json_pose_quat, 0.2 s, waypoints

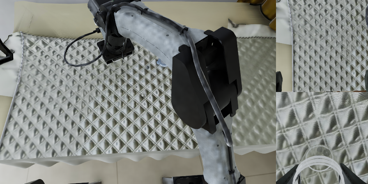R 435 40 74, 26 12 -96, 43 -90 0, 45. L 276 278 293, 45 -1 -89, -1 -100 1, 98. Camera 57 -6 556, 44 -5 -90, -6 -100 3
{"right": {"position": [0.435, 0.040, 0.074], "rotation": [0.032, -0.965, -0.216, -0.143], "gripper": 0.045}, "left": {"position": [0.276, 0.278, 0.293], "rotation": [0.007, 0.973, -0.003, 0.230], "gripper": 0.098}}

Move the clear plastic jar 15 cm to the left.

{"right": {"position": [0.432, 0.071, 0.070], "rotation": [0.029, -0.970, -0.199, -0.134], "gripper": 0.040}}
